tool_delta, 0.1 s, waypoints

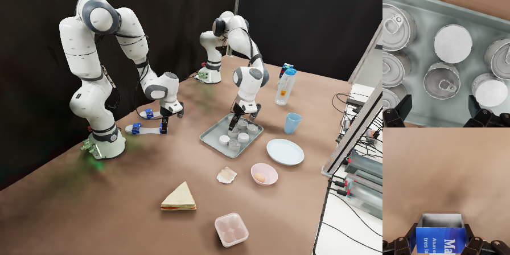R -165 782 940, -20 98 -1, 3 0 -100, 70. L 245 740 914, -16 98 10, -47 2 -88, 87. Camera 801, 0 64 77, 100 0 0

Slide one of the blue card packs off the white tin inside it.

R515535487504503519461 L469511505498499500501
